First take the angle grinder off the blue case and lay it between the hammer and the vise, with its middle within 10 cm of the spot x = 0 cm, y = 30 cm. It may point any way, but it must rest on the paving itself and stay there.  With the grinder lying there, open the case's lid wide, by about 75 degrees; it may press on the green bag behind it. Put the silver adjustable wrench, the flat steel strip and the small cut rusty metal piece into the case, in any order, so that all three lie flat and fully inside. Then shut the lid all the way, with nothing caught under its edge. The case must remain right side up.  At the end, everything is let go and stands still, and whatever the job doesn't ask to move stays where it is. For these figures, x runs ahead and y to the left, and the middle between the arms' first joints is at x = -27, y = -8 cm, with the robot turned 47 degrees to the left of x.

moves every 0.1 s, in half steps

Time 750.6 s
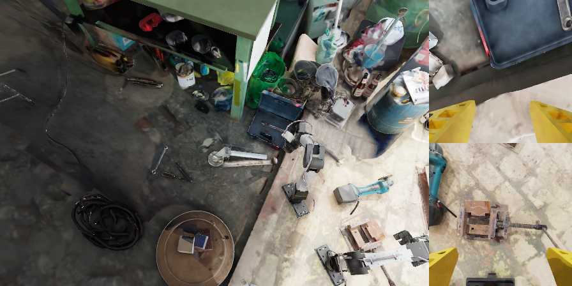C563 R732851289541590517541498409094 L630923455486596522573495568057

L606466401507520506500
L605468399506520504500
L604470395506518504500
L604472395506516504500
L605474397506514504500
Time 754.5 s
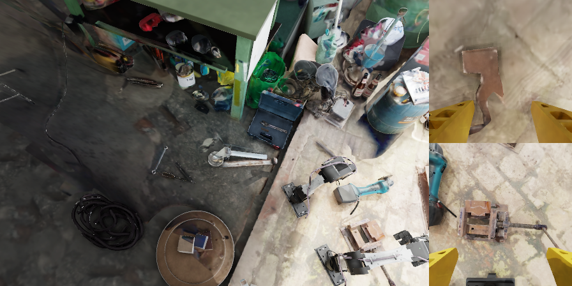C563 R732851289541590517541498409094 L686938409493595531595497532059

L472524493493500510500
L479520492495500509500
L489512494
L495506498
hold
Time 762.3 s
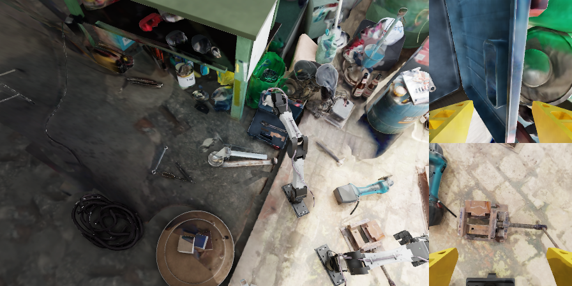C563 R732851289541590517541498409094 L610877515533564569527423558061

L518492501
L513492500
L506492499
L500494500
L499494498
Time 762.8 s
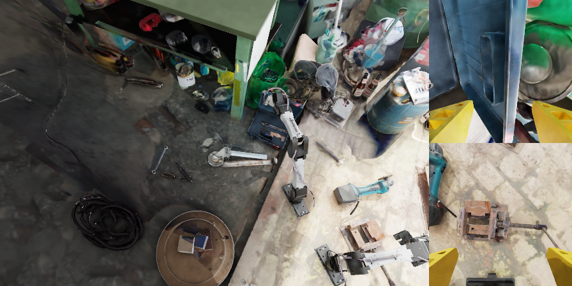C563 R732851289541590517541498409094 L613876515535564569527423558061

L497494499
L499494498
L499496498
L499496498
L497496499
L499496498
L499496498
L499496498
L509512520
L519530542
L526542552
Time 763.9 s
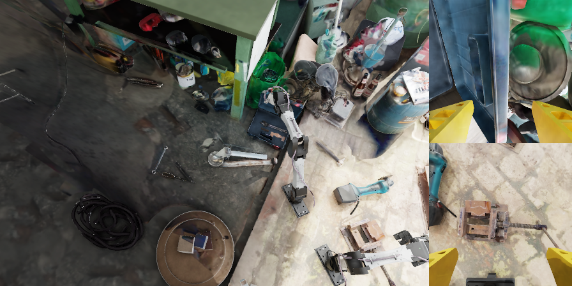C563 R732851289541590517541498409094 L614874518535561571527421554061

L526568552493500499500
L515576537490498498500
L504566527491496500500
L493550508494494501491
L489540496495496503491
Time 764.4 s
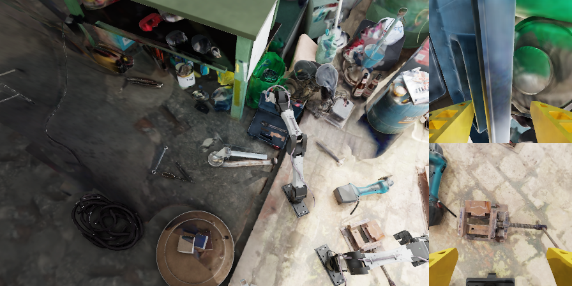C563 R732851289541590517541498409094 L617881524537561571527421555055

L483544473492496502490
L475528454495496503494
L467508438
L455502426
L452514423
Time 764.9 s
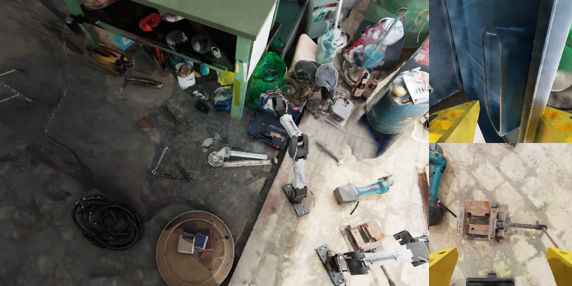C563 R732851289541590517541498409094 L613888514535563570526422557047

L456528423
L460542424
L465550424
L468560425
L468566426
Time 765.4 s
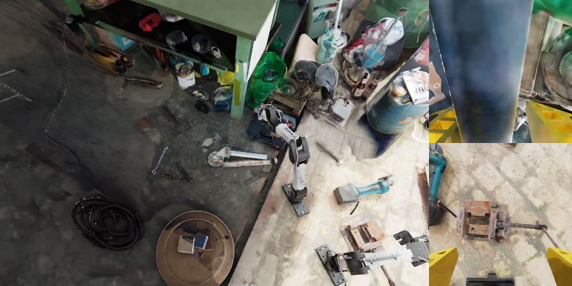C563 R732851289541590517541498409094 L605899499534564569525423559047

L472572434
L477568440503506501500
L481570445504506500500
L482574447504506500500
L486580451503506501500
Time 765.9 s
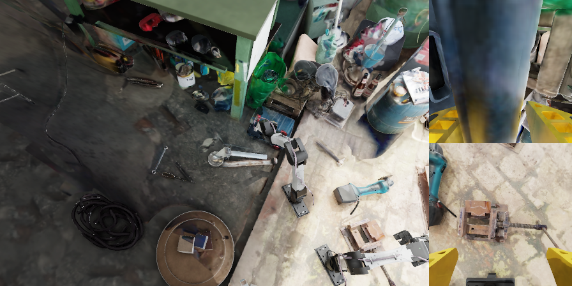C563 R732851289541590517541498409094 L599915488533563570526422557047

L488592455499506498500
L493592461498506496500
L494592463496504495500
L497574469496504495500
L501560473497504497500
